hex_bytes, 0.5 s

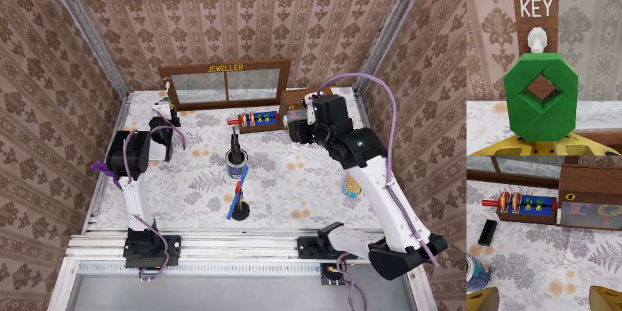R 185 608 455, -16 65 74, 98 0 21, 55. L -306 819 726, -2 3 100, 100 -1 2, 9. Camera 947, -3 86 50, 100 4 0

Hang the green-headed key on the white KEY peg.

80080080080080080066180E80D8BC800800800FFF
